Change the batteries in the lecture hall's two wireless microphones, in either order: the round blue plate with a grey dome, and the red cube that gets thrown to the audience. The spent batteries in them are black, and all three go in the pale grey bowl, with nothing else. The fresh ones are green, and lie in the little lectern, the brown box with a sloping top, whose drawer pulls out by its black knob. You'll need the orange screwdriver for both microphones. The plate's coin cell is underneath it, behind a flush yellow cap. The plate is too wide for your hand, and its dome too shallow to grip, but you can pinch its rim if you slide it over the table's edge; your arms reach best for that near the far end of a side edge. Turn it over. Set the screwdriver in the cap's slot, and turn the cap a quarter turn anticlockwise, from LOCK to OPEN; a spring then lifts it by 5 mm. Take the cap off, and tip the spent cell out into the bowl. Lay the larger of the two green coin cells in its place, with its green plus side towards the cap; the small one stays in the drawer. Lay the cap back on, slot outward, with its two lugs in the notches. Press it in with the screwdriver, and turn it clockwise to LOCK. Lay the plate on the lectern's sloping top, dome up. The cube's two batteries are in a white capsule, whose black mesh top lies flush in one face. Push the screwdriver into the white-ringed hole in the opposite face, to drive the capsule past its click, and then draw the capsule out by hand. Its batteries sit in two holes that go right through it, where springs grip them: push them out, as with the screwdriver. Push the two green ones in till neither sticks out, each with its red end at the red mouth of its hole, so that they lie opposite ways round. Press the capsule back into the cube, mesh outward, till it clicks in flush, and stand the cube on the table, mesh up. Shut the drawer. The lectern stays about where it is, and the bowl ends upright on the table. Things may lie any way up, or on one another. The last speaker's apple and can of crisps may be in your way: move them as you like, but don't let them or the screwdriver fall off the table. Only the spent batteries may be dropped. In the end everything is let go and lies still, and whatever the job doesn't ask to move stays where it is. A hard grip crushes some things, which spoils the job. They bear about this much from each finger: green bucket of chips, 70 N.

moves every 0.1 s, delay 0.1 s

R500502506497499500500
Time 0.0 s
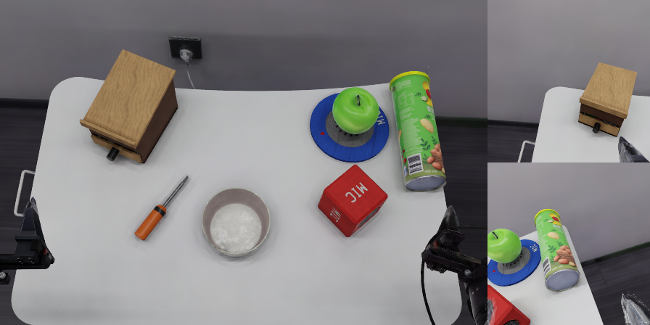C564 R582671314514533593595522478088 L425660315500520598600495501087

R500505512494498499500
R498503525491495498500
R498502535489493498500
R498497527494494499500
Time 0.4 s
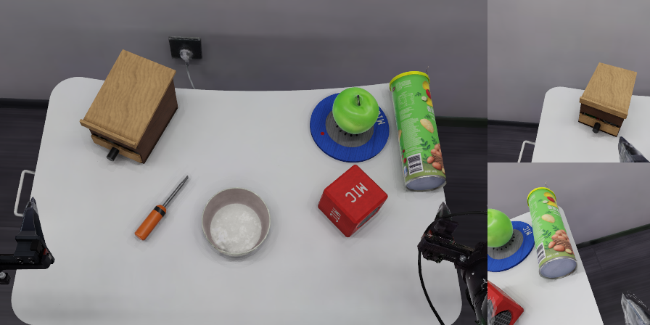C564 R582677319512548587596518478088 L425660315500520598600495501087

R498499527494494498500
R498506532488493498500
R498504525491494498500
R498505525490494498500
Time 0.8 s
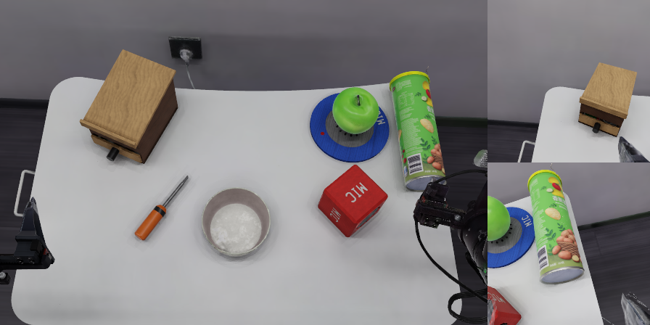C564 R582678331506560580598513483088 L425660315500520598600495501087

R498512529485494498500
R499508522489495499500
R498509521488494499500
R498512527485493498500
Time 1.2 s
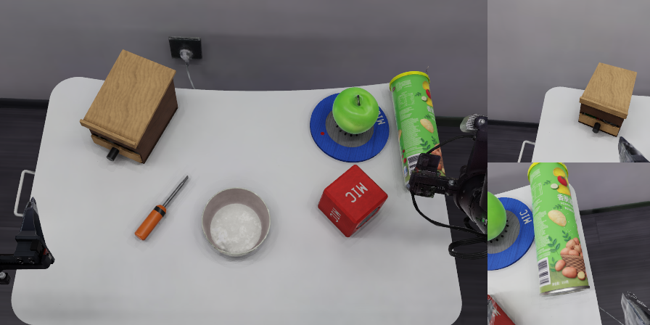C564 R581682340503571571599508487088 L425660315500520598600495501087

R498509521489494499500
R498510520487494499500
R498512524485493499500
R498509519488495499500
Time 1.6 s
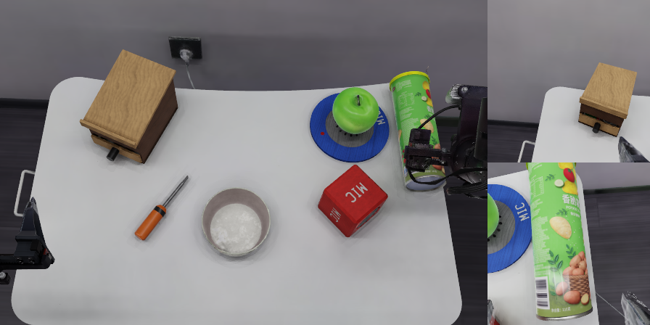C564 R581686351501582558600504493088 L425660315500520598600495501087

R498510513490496499500
R498511513491496499500
R499510513492496499500
R499508510493497499500
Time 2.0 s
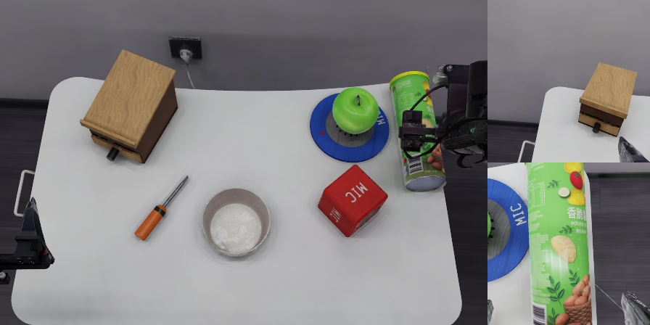C564 R581690358500588547600502497088 L425660315500520598600495501087

R499506507494497499500
R499505504496498500500
R499505502
R499506503
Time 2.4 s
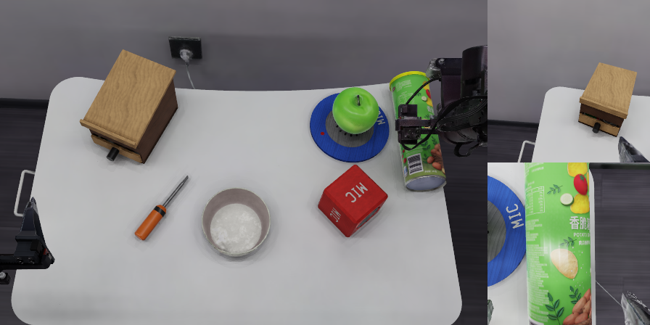C564 R581692361499591542600501499088 L425660315500520598600495501087

R499505504
R499504505500499500500
R499501505
R499500503
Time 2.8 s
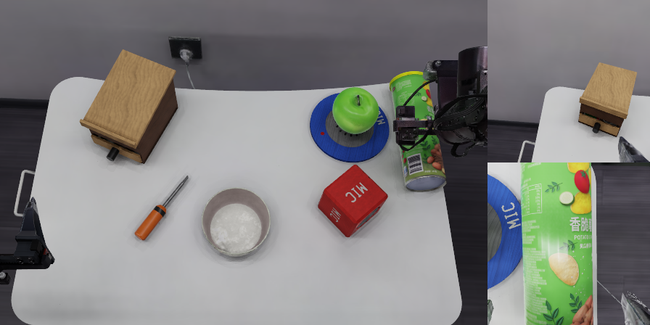C564 R581695362499591540600501500088 L425660315500520598600495501087

R499498502
R499498501
R499498501
R499498501
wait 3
R499503503
R498507505
R498516508
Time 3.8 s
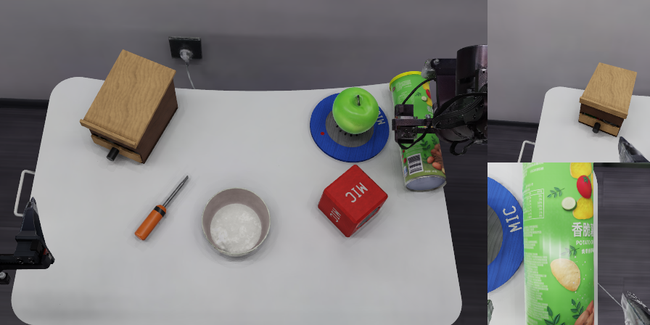C564 R580696363499591541600501501088 L425660315500520598600495501087

R498521509499499500500
R499519509
R499515508
R499512507
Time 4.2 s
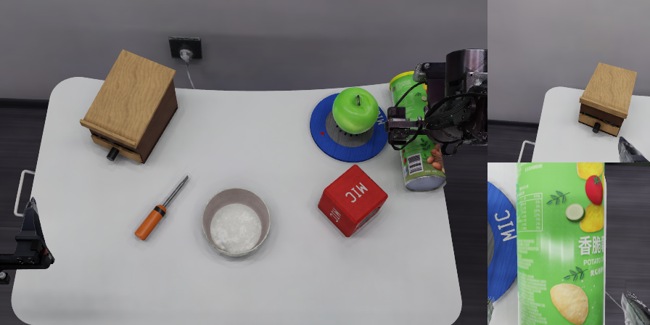C564 R580703366499592540600501501088 L425660315500520598600495501087

R499510505
R500509504
R500508504
R500507503
